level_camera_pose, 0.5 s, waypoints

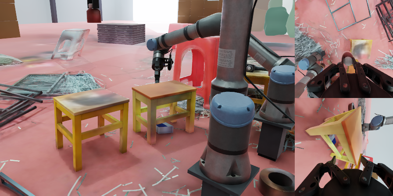R 59 396 1423, -7 52 -85, -5 -85 -52, 87. L -183 -20 875, 0 100 0, -62 0 79, 32. Camera 664, 0 34 94, 100 -1 0
R515599606493552415495415448087 L454495469500600500438500579032

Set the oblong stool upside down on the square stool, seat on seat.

R514606598492503400500400497087 L454495469500600500438500579000
